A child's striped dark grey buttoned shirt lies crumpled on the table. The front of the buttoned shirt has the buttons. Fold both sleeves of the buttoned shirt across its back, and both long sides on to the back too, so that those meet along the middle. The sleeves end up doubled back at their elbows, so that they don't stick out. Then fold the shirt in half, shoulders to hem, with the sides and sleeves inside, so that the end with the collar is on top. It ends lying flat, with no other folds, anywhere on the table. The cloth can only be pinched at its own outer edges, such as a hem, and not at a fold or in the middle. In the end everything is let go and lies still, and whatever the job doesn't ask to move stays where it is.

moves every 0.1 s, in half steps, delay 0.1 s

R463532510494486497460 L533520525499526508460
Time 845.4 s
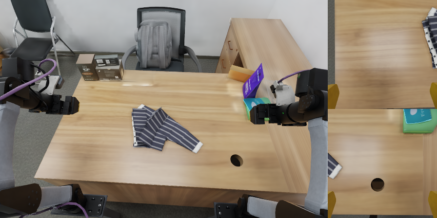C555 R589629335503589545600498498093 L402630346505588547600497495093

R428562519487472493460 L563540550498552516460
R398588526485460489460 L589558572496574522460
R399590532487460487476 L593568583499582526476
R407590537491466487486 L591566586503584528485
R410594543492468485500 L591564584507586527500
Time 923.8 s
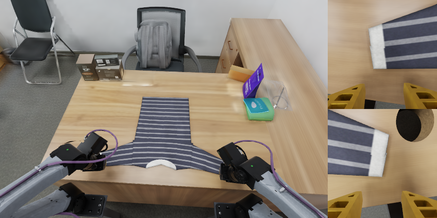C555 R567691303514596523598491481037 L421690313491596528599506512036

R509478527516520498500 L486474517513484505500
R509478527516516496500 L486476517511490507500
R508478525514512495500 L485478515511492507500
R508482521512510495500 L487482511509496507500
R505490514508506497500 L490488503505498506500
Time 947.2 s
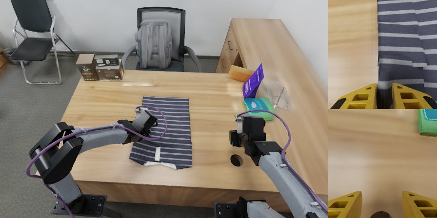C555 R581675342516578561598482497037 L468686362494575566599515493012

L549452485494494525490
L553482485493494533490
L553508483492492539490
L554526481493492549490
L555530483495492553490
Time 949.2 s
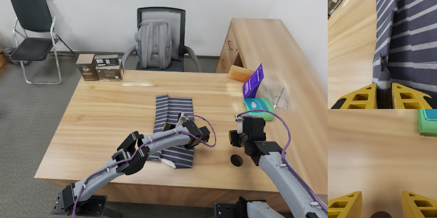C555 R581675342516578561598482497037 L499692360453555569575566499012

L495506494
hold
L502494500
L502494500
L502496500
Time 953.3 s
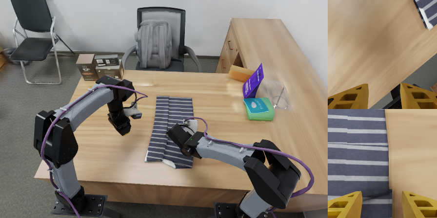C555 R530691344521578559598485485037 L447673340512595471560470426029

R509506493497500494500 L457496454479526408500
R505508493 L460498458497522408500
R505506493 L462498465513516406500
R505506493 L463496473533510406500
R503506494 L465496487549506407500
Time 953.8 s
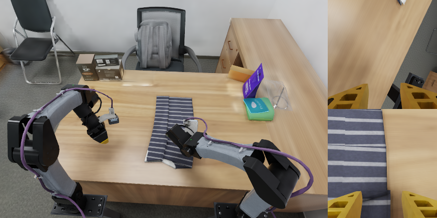C555 R531691344522577559597483485037 L432676331549580465536445425029

R504504496 L465500493566500413500
R502504496 L464502499577496422500
R502504496 L468498505578494432500
R502504498 L473494513577494442500
R502504498 L490488517558498456500
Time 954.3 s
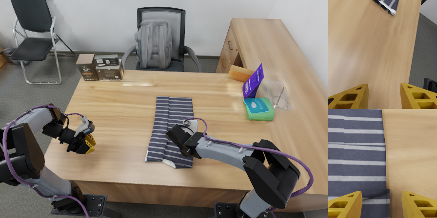C555 R531691344523577559597483485037 L421678327578563493522462410029

R502504498 L504486518539500468500
R502504498 L512486519524500476500
R502504498 L513488515514496479500
L513490513508494479500
L513490511504494480500
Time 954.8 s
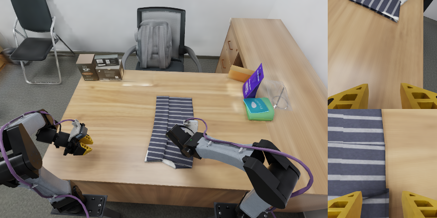C555 R531691343523578559597482485037 L420677328581558500517476405029

L511492509502494482500
L509492507499494486500
L506492503499494490500
L502492502497496494500
L502496498496496496500
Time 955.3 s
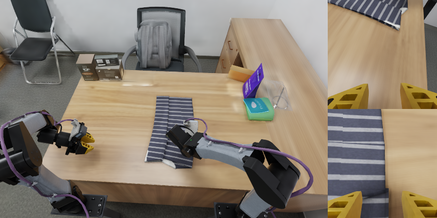C555 R531691343523578559597482485037 L421676329585552504518478404029

L502498496
L501498494
L500498496
L500498496
L500498496
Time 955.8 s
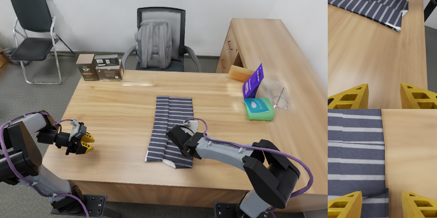C555 R531691343523578559597482485037 L421676329586551504518477404029

hold
hold
hold
hold
R508512521
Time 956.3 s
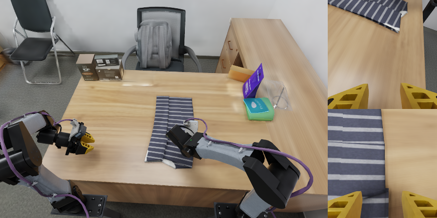C555 R531691343523578559597482485037 L421676329586551504518476405029

R516522537502500500500
R519528546
R517524551504502504500
R505514550507500507500
R498506540507498509500
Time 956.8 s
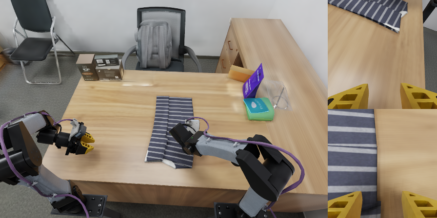C555 R536697348527578557596477485037 L421676329586551504519475405029

R493506533507498509500
R495508527505498510500
R494512525505500510500
R498514524505500510500
R496512524505502510500
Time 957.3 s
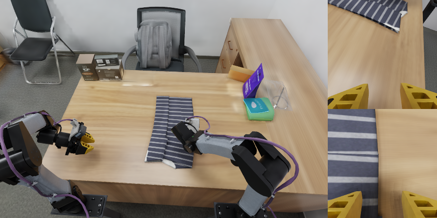C555 R536700351526577558597478486037 L421676329586551503519475405029

R496512524505502510500
R494506523505502510500
R494500521505502510500
R494496519505502510500
R494496517505500508500
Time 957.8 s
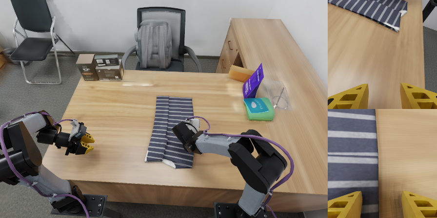C555 R536702352526577558597478486037 L421676329586551503518475405029

R496496517505500508500
R496496517505502508500
R495496513505502508500
R495498509
R496498504
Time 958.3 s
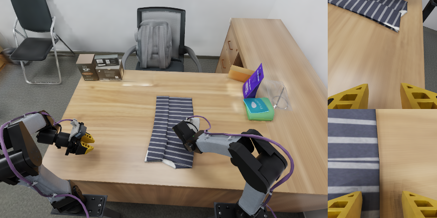C555 R536701353524577559597481485037 L421676329586551503518475405029

hold
hold
hold
R502500498498500500463
R502500498500500500463
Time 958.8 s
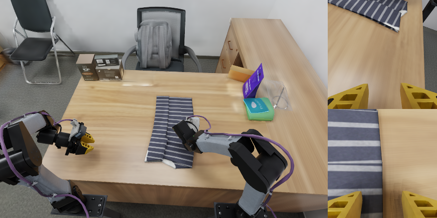C555 R535701354523577560597483485016 L421676329586551503518475405029

R502500498500500500485
R502500500500500498490
R500498500500500500490
R500496502500500500490
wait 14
R498496502
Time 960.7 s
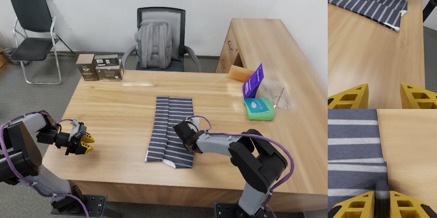C555 R536702354523577559597482485011 L421676329586551503518475405029

R498498502
R498498500
hold
R494478501
R490458503
R480432504
R470414503502500500490
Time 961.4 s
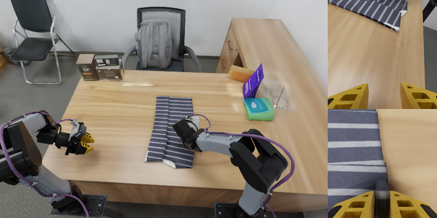C555 R535698355524577559597481486011 L421676329586551503518475405029

R458412500502500496490
R449420495499502490490
R441436490496502484490
R443454491496506476490
R443490491493508467490
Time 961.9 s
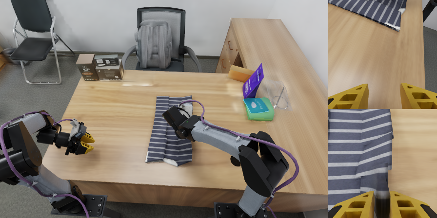C555 R521678359521576561598483488011 L421676329586551503518475405029

R443512491490508459490
R443530491491508449490
R445536491492508440490
R455552490496508434490
R467564487499506430490
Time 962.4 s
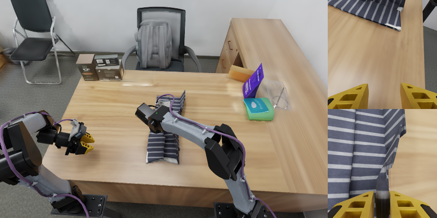C555 R502681362537573557592463489011 L421676329586551503518475405029

R488564483504506437490
R500558482511506445490
R514530483510504459490
R517508488511502471490
R519498488508500479490
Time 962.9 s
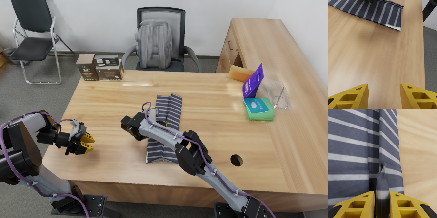C555 R498692361554563556581443486011 L421676329586551503518475405029

R513498491508500483490
R509500491507500485490
R509500491507498485490
R505504491505498487490
R503508492503498490490
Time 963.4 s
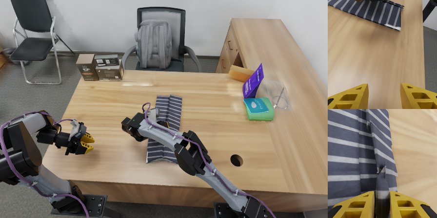C555 R499690361557559558579440483011 L421676329586551503518475405029

R503512494499498492490
R506514495497500494490
R506512497
R504510500
R504506500
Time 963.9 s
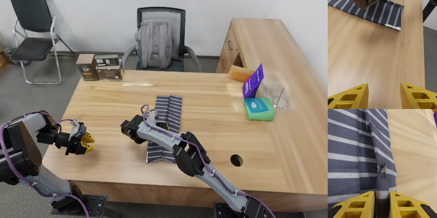C555 R499691360558556559577438483011 L421676329586551503518475405029

hold
hold
hold
hold
hold
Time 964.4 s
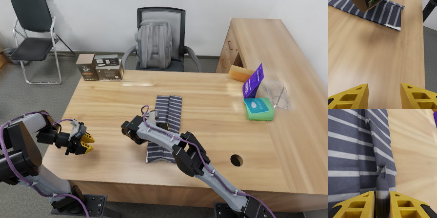C555 R500692360559556558576437484011 L421676329586551503518475405029

hold
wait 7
R498498500500500502520
R498498500500500502520
R498498500500500502516
hold
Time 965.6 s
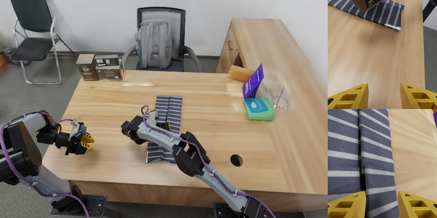C555 R500692360559556558576437484029 L421676329586551503518475405029

hold
hold
hold
hold
R487480487505500506500 L539508490501504512500
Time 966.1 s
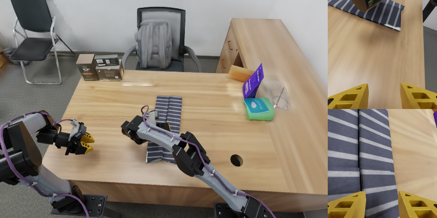C555 R500692360559556558576437484029 L421676329586551503518475405029

R474460476509500509500 L581514482500506524500
R490444457484500522500 L614524473503506528500
R506430439457500532500 L620532476504500524500
R525422429440494544500 L612540491505490514500
R525422431435486555500 L611540503509484505500
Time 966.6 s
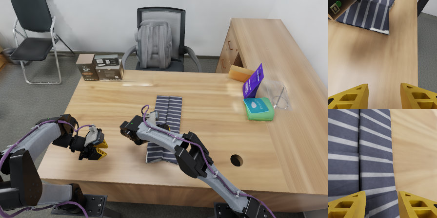C555 R500685352552569550582443493029 L442678320578562497512481403029

R530442437438476560500 L616534511513482493500
R520464442442466566500 L620526518514482483500
R509482443452456569500 L611516527513482473500
R495484446463448574500 L604504534513484467500
R485486451477440579500 L571490543515484470500
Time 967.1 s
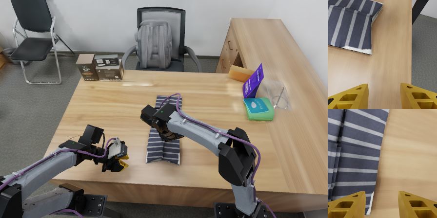C555 R513677338519595524594475521029 L462686313581558498512479403029

R480484456488436582500 L546482544516488478500
R476484462500434582500 L526480540517490484500
R473484466510432583500 L517488529513494491500
R471486471522430582500 L512494521511498493500
R471484473530428581500 L512498515510498495500
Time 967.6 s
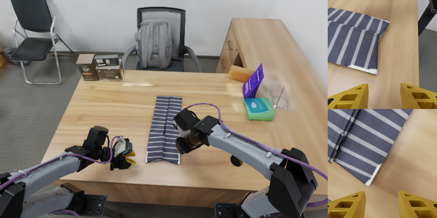C555 R520681325475596515585514552029 L467684317585552504516480403029

R470480477542428580500 L509498513512500495500
R468478479550428580500 L509494511512500495500
R470476481560430577500 L507492513512500497500
R472472481568430576500 L505492512508500497500
R473466487567436570500 L503494506
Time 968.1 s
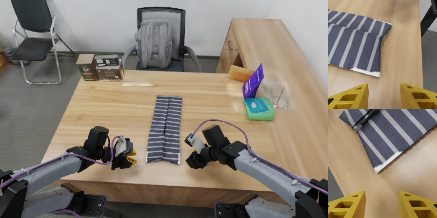C555 R524689316438577514554529579030 L468684318586550506516484403029

R473458491566442564500 L500496504
R468448503555456549500
R469444509544468536500
R471442513533478527500
R477452512524484522500
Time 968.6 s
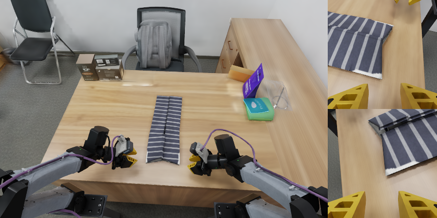C555 R523689313421560514531520593030 L468684318586550506516484403029

R483460510518488518500
R485464510516490517500
R487470507511492513500
R490476505509496509500
R494484505505498506500
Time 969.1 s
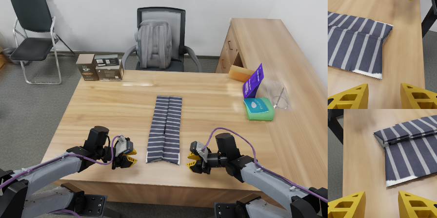C555 R521685314417553514525515596030 L468684318586550506516484403029

R496492502
hold
hold
hold
hold
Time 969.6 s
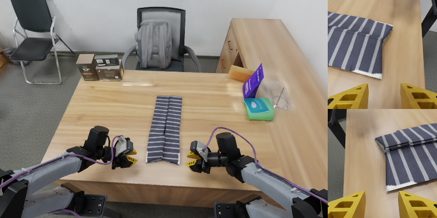C555 R521683314415552514524514596030 L468684318586550506516484403029

hold
hold
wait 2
R480522506 L524522500
R465538509 L542536500502502500500
R461546510498504498500 L549542503
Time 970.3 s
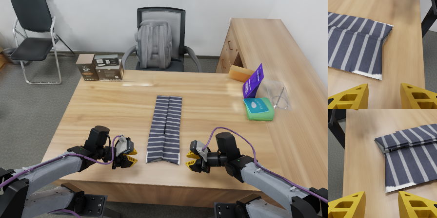C555 R518685315415551512523515596030 L471686317586551503513483402030

R465546511500508498500 L543538510506496497500
R471538515502510500500 L538530516506494495500
R473536517504508500500 L534526515506494495500
R479532514504508498500 L527522513506494495500
R483528510504508498500 L525516512508494495500
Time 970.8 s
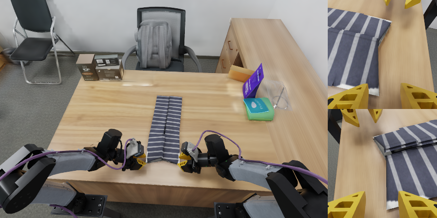C555 R512692316415551512524517596030 L478693318586552501512482402030

R489522507504508498500 L519512510506494495500
R494524505502506498500 L515512507506494497500
R498528502500506496500 L511512507504494498500
R498532498500504496500 L511516505504494498500
R498534496500504496500 L509518505502494498500
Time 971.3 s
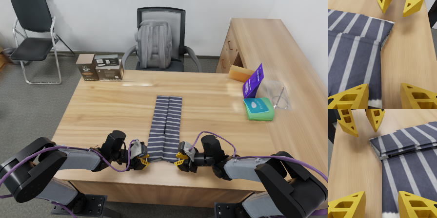C555 R509694318415550514525516596030 L481696319586551502512484402030

R500530496500504496500 L506514503504496498500
R502522496500504496500 L504508502504496496500
R502516496500504496500 L502504502504496496500
R503516494499504494500 L502504500
R505518493499504494500 L500506496
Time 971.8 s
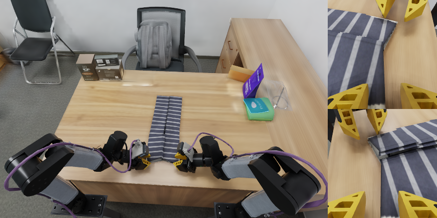C555 R508695318415550514525516596030 L482696320586550503512485402030

R505518493499504494500 L498508496
R506516495499504494500 L498508496
R504512498 L498504498
R502506500
hold
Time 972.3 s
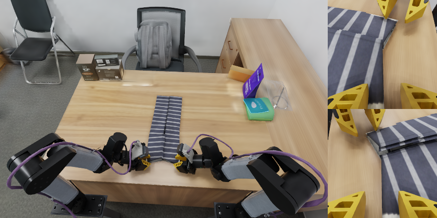C555 R509697318416552516527515595030 L482697319587550504514485402030

hold
hold
R500500498498498502471 L500500500500500502470
R500500498498498502471 L500500500500500502470
R500500498498500502489 L500500498500500502488
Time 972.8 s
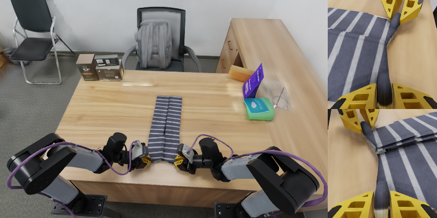C555 R509698318417553516527515595011 L482697319587550505514485402012

R500498498500500502490 L500500498498500500489
R500496498500498502490 L500500500498500500489
R500496500500498500490
hold
hold
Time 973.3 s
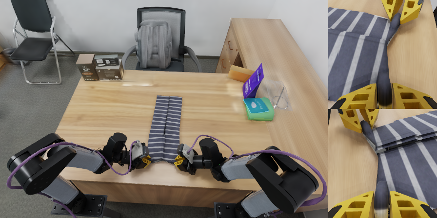C555 R509698317416553516528515595011 L482697319586550505514485402012

hold
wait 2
R498496500
R496494500
R496492502
R496492504
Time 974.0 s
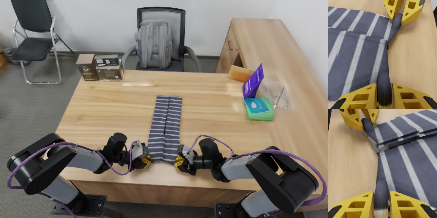C555 R509699316417554514527517595011 L482698319586550505514485402012

R497492506
R496494504
R498496502
hold
hold
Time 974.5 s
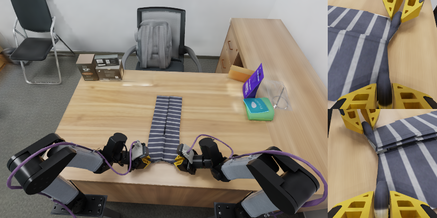C555 R509698317416553515527516595011 L482698319586550505514485402012

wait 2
R499488488486500501490 L501482488488502501490
R498476476472500503490 L497468474472502503490
R495458450458502504490 L495446448460500502490
R495452426446502505490 L491440425450500503490
R495454404436502502490 L488446401442502508490
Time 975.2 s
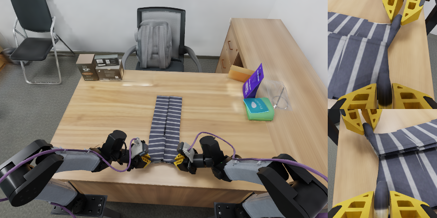C555 R508690313414551510526525593011 L482689315587549500515474405012

R496458394432502501490 L488452393437504510490
R498464392433502496490 L485456391441502512490
R498464392437504496490 L484456393445500511490
R498466394441504494490 L483454391451500511490
R500468398443506493490 L482456395453498511490
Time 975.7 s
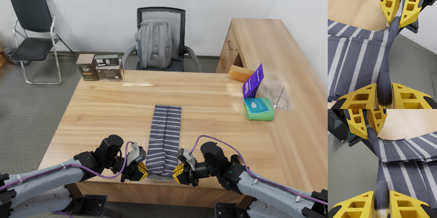C555 R505676293412546492519551584011 L481677296586548483512448416012

R502476415449510491490 L483462411457496512490
R502484434455512488490 L487470429463494514490
R503500466466516485490 L490486463475492512490
R503510492479516486490 L495496488485490510490
R501512510487516489490 L498502504495490507490
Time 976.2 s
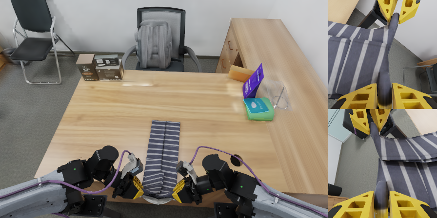C555 R505671278413545480519568571011 L479671281584546471513431429012

R499508514493514493490 L501502508500492504490
R497506512497512494490 L503500508504494502490
R497504512500510496490 L503498508504496500490
R497502510500508498490 L503496506
R497500508 L503496506
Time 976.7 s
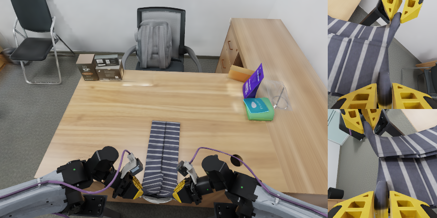C555 R506672279413547483524569568011 L479671281583548472517430430012

R496500504 L502496504
L502496502
L502496502
L502496502
L502496500
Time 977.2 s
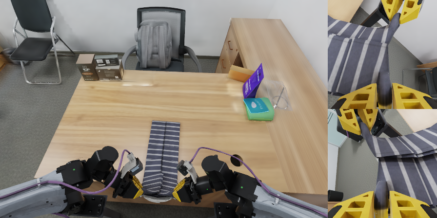C555 R506672280413547485526569567011 L479671282584548473517431430012

hold
R498496500
R498496500
hold
hold
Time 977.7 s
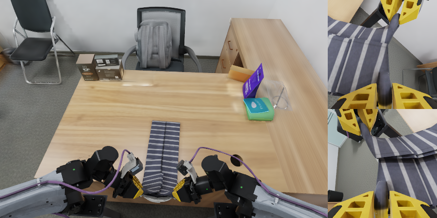C555 R505672280413547485526569567011 L479671282584548473517431430012

hold
hold
hold
R502486516490498501490 L504482518494500501490
R503472534482498502490 L505468536484500502490
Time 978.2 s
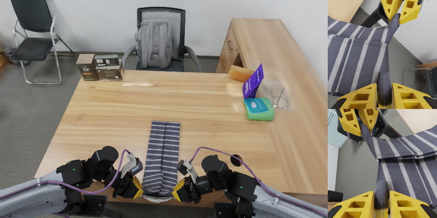C555 R505672280413546485525569567011 L479670282584548473517431429012

R507450556472498503490 L506450558472502503490
R514444561464494501490 L500452564460504506490
R518450559458488502490 L494460563454510506490
R521456554454486502490 L489464557452514507490
R523466552454484502490 L489464557454514504490
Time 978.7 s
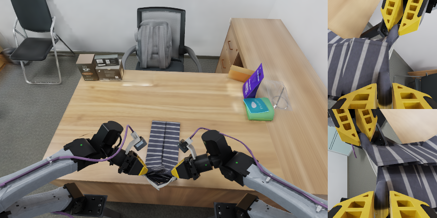C555 R504660300411542483527580554011 L483658302585544471521421442012

R525468552456484504490 L489468555454514502490
R526472556460486506490 L487476555456512502490
R526474556462488506490 L488480559458510502490
R526484558464490505490 L488490563462510502490
R526490560466490505490 L488496565464508499490
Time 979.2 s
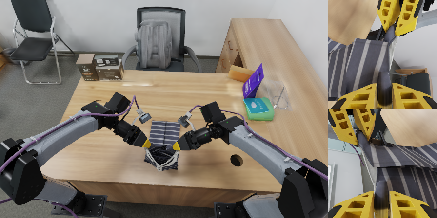C555 R506654320411538474525587542011 L485652322583541463521415452012

R526504560470492505490 L488510565466506499490
R526514560472494505490 L488518563468504499490
R525530554474496505490 L490534561470504499490
R523540554476496506490 L492548559472502499490
R523554550476498506490 L491564555474502499490
